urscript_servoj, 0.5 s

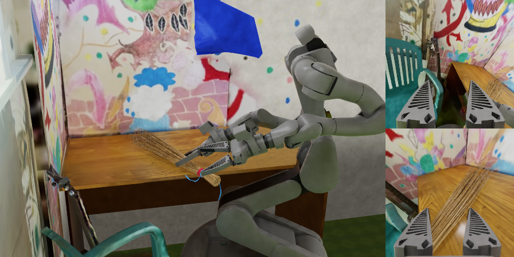R joints -91 3 -36 -128 16 -43 -49, 483 -7 28, 84 -2 -55, -10 -99 -12, 119. L joints 141 -18 -9 -167 -16 30 -11, 357 267 155, 93 2 -36, 14 -94 31, 118. Camera 195 1716 815, 13 -93 -34, -99 -14 0
servoj([-1.5939, 0.0516, -0.6316, -2.2376, 0.2825, -0.7499, -0.8626]) # right
rq_move(3) # right
servoj([2.4525, -0.3206, -0.1598, -2.9085, -0.2803, 0.5295, -0.1934]) # left
rq_move(3) # left

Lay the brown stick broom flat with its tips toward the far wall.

servoj([-1.5870, 0.0661, -0.6187, -2.2333, 0.2916, -0.7694, -0.8629]) # right
